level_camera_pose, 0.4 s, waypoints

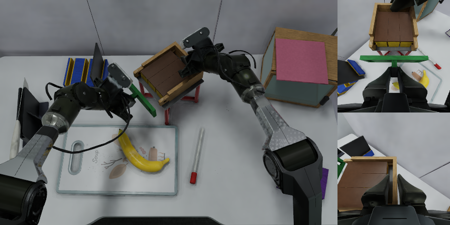R 43 814 545, -46 68 57, 78 0 63, 18. L -125 826 409, 45 82 36, 63 0 -77, 16. Camera 999, -1 91 41, 100 2 0
R511704386454568557578500563018 L469707352545582536563500423016

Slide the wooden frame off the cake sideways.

R513704389453567558577500563018 L469707352545582536563500422000
